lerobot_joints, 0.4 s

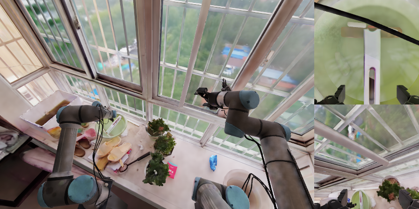R joints 77 -118 118 -130 -60 -147, 468 -214 869, 64 37 -67, -32 -67 -67, 88. L joints 99 -19 71 -149 -102 39, 743 575 184, 13 -19 -97, 51 85 -10, 88. Camera -112 27 1431, 67 2 -74, 6 -100 3
{"right_j1.pos": 76.9, "right_j2.pos": -117.7, "right_j3.pos": 118.1, "right_j4.pos": -129.5, "right_j5.pos": -59.8, "right_j6.pos": -147.1, "right_grip.pos": 100, "left_j1.pos": 99.0, "left_j2.pos": -18.5, "left_j3.pos": 71.4, "left_j4.pos": -148.6, "left_j5.pos": -102.3, "left_j6.pos": 38.7, "left_grip.pos": 100}

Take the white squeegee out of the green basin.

{"right_j1.pos": 80.6, "right_j2.pos": -116.6, "right_j3.pos": 119.1, "right_j4.pos": -133.8, "right_j5.pos": -58.4, "right_j6.pos": -159.5, "right_grip.pos": 100, "left_j1.pos": 99.2, "left_j2.pos": -17.3, "left_j3.pos": 71.5, "left_j4.pos": -149.8, "left_j5.pos": -102.3, "left_j6.pos": 39.0, "left_grip.pos": 100}
